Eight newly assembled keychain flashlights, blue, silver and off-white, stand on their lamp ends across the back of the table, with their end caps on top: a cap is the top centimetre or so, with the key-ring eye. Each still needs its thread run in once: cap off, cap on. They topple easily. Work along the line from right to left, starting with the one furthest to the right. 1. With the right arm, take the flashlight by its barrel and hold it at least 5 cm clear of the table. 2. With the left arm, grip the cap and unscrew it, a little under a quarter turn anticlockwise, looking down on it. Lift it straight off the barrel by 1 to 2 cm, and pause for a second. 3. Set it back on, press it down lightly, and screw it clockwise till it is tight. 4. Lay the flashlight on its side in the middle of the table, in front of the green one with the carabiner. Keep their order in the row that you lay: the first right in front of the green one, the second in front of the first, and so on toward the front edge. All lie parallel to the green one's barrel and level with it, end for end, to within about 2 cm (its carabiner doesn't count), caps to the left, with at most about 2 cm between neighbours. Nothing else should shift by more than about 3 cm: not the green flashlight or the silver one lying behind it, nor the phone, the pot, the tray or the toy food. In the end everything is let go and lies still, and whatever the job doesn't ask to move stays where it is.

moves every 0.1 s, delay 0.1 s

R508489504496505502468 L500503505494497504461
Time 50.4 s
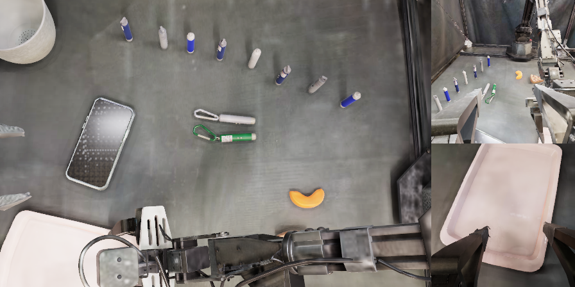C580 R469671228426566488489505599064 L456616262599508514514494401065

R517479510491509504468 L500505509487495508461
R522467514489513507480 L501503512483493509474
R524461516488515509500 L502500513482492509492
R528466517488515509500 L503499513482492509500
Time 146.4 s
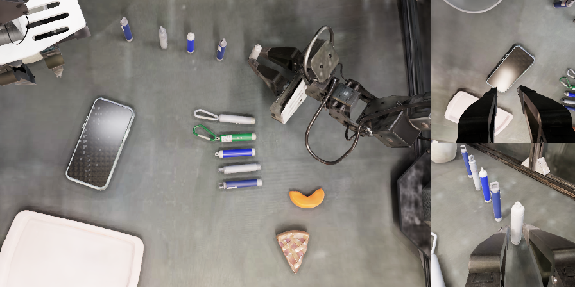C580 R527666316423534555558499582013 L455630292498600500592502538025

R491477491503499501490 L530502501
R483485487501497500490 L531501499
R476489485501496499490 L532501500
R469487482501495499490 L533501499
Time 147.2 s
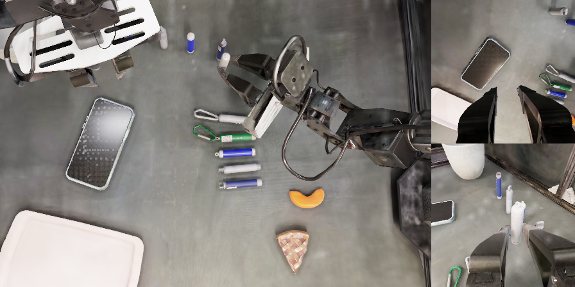C580 R511654306419531550551496586013 L474634293497600500592503539025

R465499480498496498490 L533503499
R467501480498496498490 L531502499
R477502486499497499490 L523500498
R480502490499498499490 L517499499
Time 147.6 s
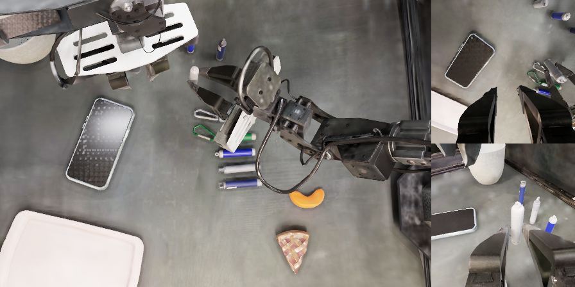C580 R500652299417532545547497588013 L484636293497600500592503538025

R482502492499498499490 L513499499
R482503490498498498490 L512498499
R484502491 L510498499
R487503492499498499490 L509497498
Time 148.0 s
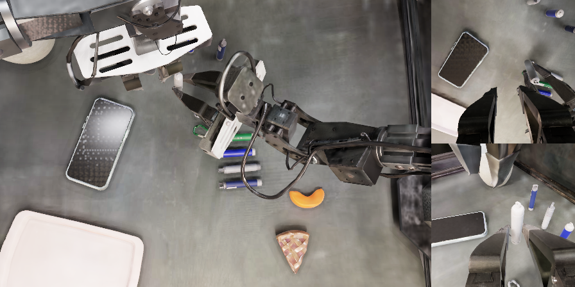C580 R495651297416534543546498589013 L488637293497600500592503538025

R489504493 L508497498
R490503495 L508497499
R490503495 L508496499
R490503494499498499490 L508496498
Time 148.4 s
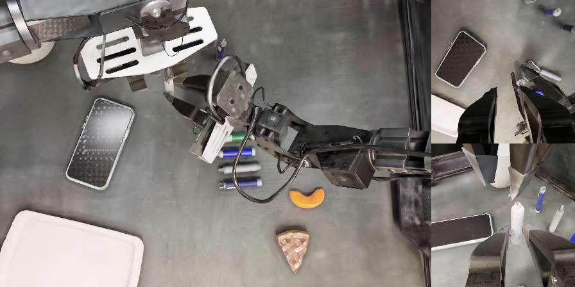C580 R491651295416534542545499589013 L489638293497600500592503538025

R491503495 L507496498
R494503496 L506496498
R496503497 L505495498
R497504498 L505495498
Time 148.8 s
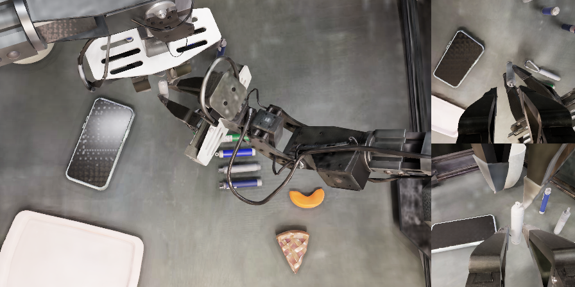C580 R490651294416534541544499590013 L490638293497600500592503538025

R497504499 L504495499
R497504498 L504495499
R498503499 L503496499
R498503499 L502497499
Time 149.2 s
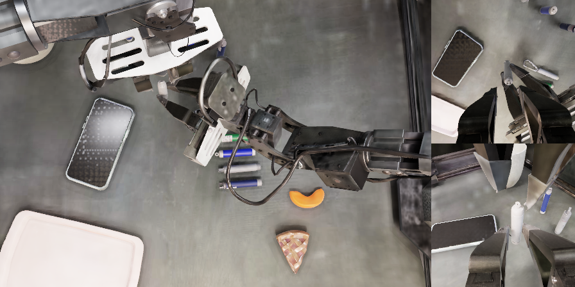C580 R489651294416535541543499590013 L491638293497600500592502538025

R499502499
hold
hold
hold
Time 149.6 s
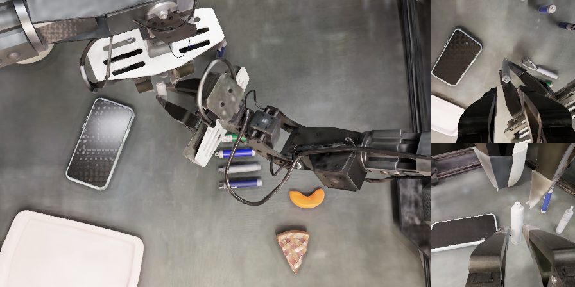C580 R489652293416535541543499590013 L491637292498600500592502538025

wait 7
L499504502
L499507501
L499510502
L497510502
L496511501
L496512501
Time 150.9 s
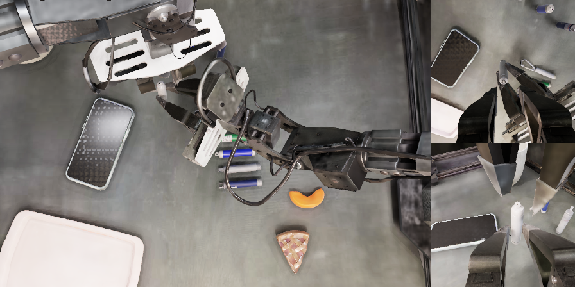C580 R489652293416535541543499590013 L492639293499600501592500538025

L496513500
L496513500
L496511500
L497507501
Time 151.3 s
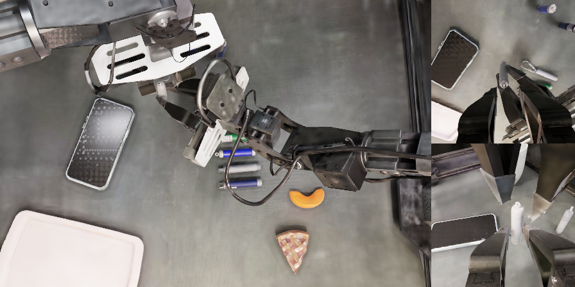C580 R489652293416535541543499590013 L492641293499600501592500538025

L496506500
L496506501
L496506500
L496506500
L497505501
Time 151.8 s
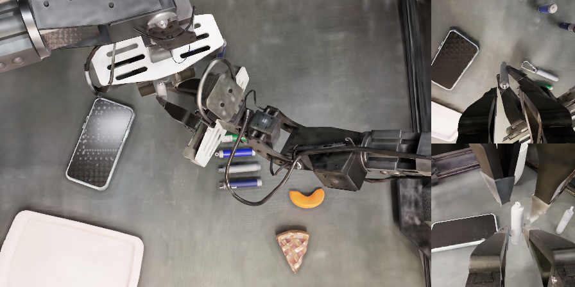C580 R489652293416535541543499590013 L492642293499600501592501538025

L498503501
L498504501
L499503501
L500501501
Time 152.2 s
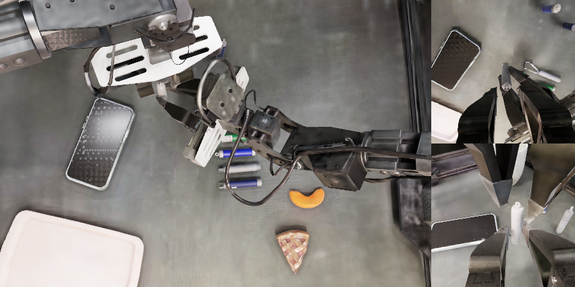C580 R489652293416535541543499590013 L491642292498600500592502538025

hold
hold
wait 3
L500500500500501500474
L500500501500500500474
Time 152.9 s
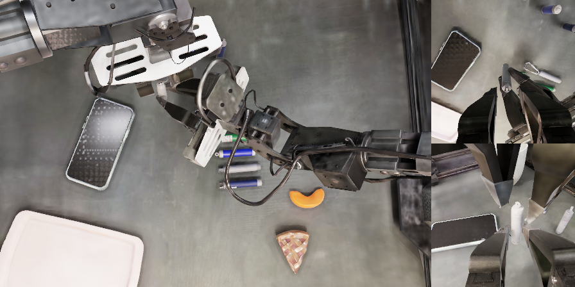C580 R489652293416535541543499590013 L491643293498600500592502538019

L500500501500500500486
L501500500500500500488
L501500500500480500488
L501500500500460499488
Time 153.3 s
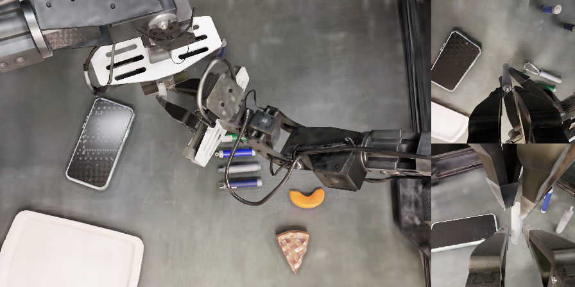C580 R489652293416535541543499590013 L491643293498600500591502541012

L500500500500445500490
L500500500500440500490
R500497500 L500498500501438499490
R499497500 L499498500501437499490
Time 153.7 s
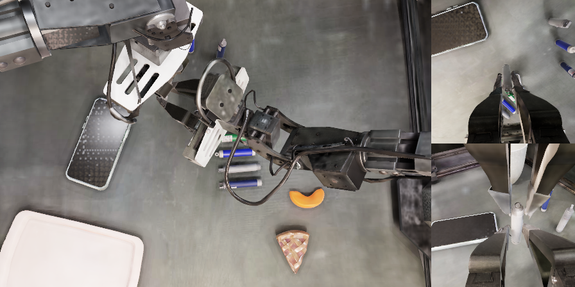C580 R489653293416536541543499590013 L491644293497600500544502590012

R500497500 L499498500500448499490
R500497500 L499498499500458500490
R499497500 L499496499500477500490
R499497499 L499495499500491500490
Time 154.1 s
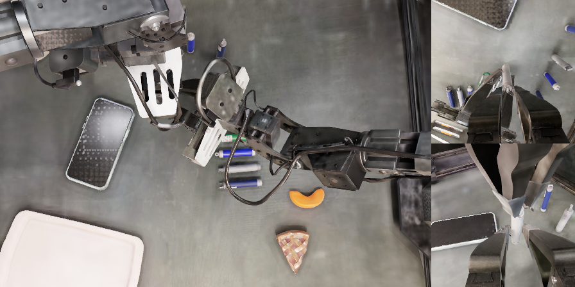C580 R489653294416536541544499590013 L491643293498600500484500599012

R499497499 L499489499
R499497499 L499482499
L500483499
L500487500
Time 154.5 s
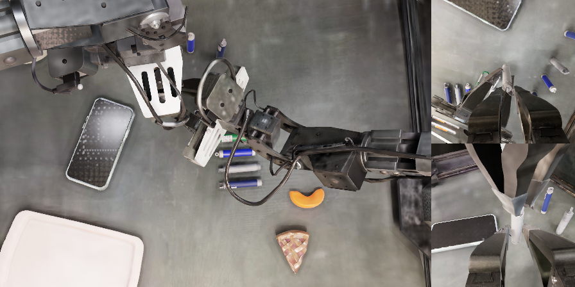C580 R489652293415535541543499590013 L491642293497600499480500598012

R501503500 L500490500
R501503500 L501491499
L501491499
L501491499
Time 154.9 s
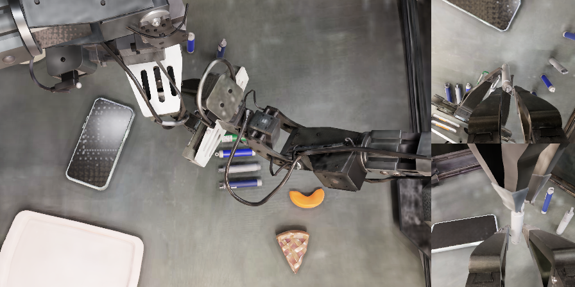C580 R489652293415535541543499590013 L491641293496600499480500598012

L501493499
R501502501 L501494499
L501496499
L501498499
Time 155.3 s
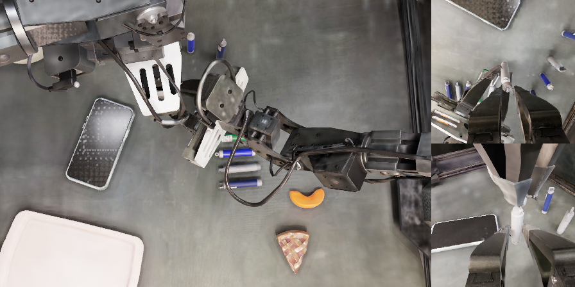C580 R489652293415535541543499590013 L491639293497600500479500598012

hold
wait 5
L499505500
L499508500
L497508499
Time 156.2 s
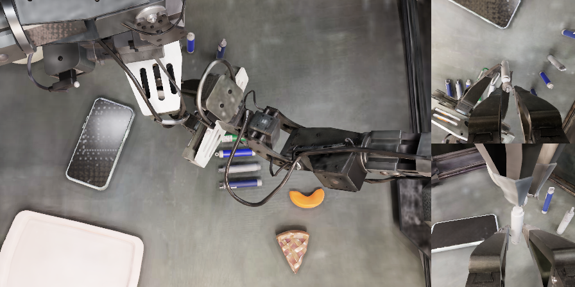C580 R489652293415535541543499590013 L491639293498600500479500598012

L496509499
L497509499
L497511499
L497511499
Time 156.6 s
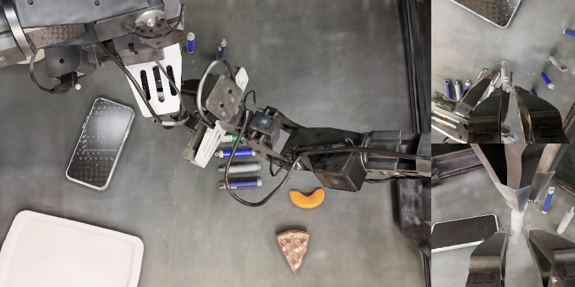C580 R489652293415535541543499590013 L492640293499600500479500598012

L497511499
L497512500
L497510500
L497509500
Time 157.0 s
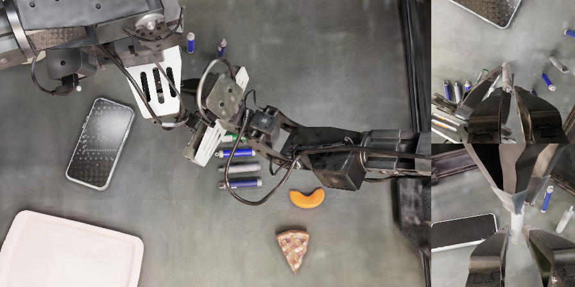C580 R489652294416535541543499590013 L491642293499600500479500598012

R499498499 L498508499
L498508499
R499498499 L498508499
R499498499 L498508499
R499498499 L498507499
L499505499
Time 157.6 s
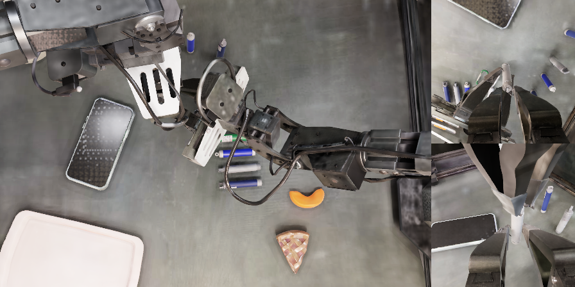C580 R489652294416535541543499590013 L491642293499600500479500598012

L499504499
L499504499
L499503500
L499503500
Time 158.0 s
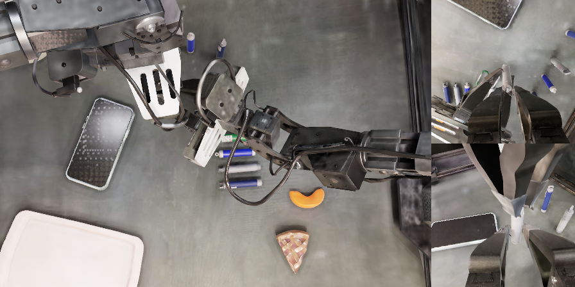C580 R489653293416536541543499590013 L491643293499600500479500598012

R500498500 L499502501
L499503500
R500498500 L500502500
L500502500
R500498500 L499502499
R500498500 L499502500
L499502500
L499503500500512500490
L499502501500524500490
L499502500500542501490
R499498500 L499502500500553501490
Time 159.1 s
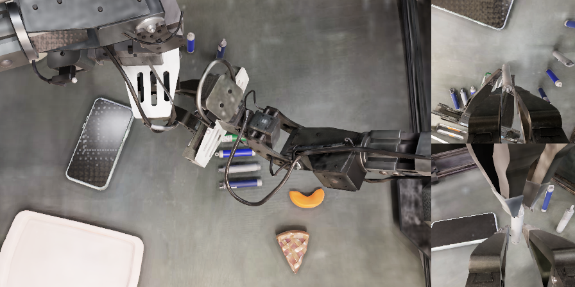C580 R489653293416536541543499590013 L491643292499600500500500600012

L500502501500559501490
R500498501 L500501502500561500490
L500500502500561500490
L500501502500561500490
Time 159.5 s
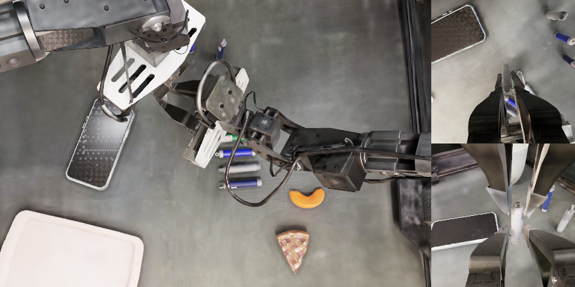C580 R489653293416535540543499590013 L491643292499600500569501572012

R499499501 L500501502501548500490
R499499501 L500500502501535500490
L500501502501519501490
L500500502501508501490
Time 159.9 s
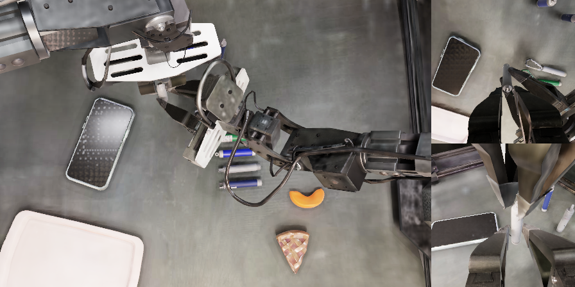C580 R489653293416536541543500590013 L491643292499600500597501524012

L501500502
L501500503
L501500503
L500500503
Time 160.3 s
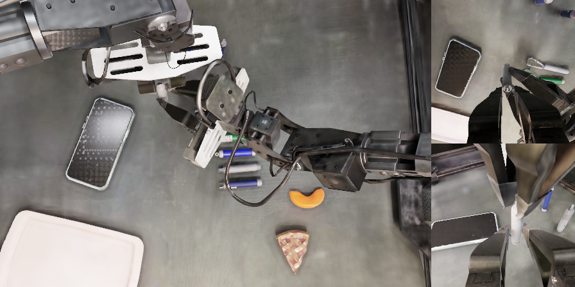C580 R489653293416536541543500590013 L491644292498600499598502521012

L501500503
L501500503
L501500502
L501500502
L501501502
L501501502
L501500502501502499514
L501500503501502499514
L500500503501501500511
R504506499 L501497502
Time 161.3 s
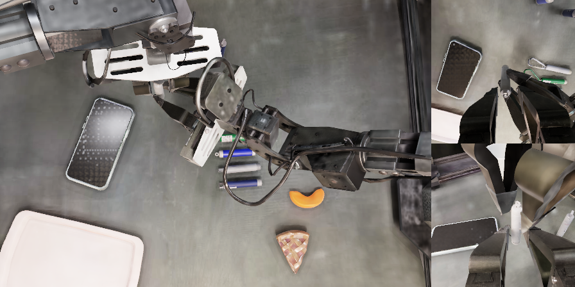C580 R488651293415533541543499590013 L490644292497600499598503520023

R504506498 L502497502
R503505499 L502497501
R503505499 L502496502
R503504499 L501489501
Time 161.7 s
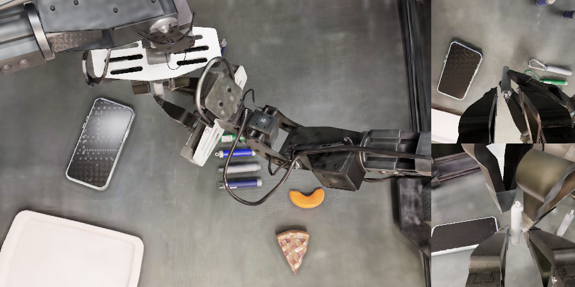C580 R488651293415534541543499590013 L490645293497600500598503520024

R503505499 L502481501
R502503499 L489475500500497499500
R501502499 L477470500500495499500
L479474500500496499500
